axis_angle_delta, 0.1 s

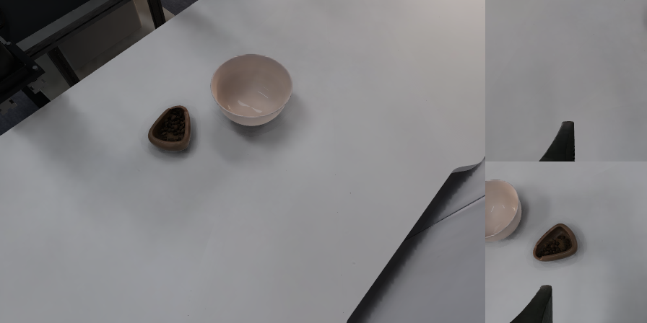R 135 -283 279, 68 16 -72, 2 -98 -19, 99. L 146 270 292, 65 -16 -74, -19 -98 4, 81. Camera 611 -330 545, -30 34 -89, 75 66 0

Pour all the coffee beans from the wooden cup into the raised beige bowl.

right position: 1.9 1.2 -0.9; rotation: 0.49 0.83 -0.26 12.1
left position: 3.1 -2.8 -0.1; rotation: -0.09 0.63 -0.77 10.4; gripper: 7.2
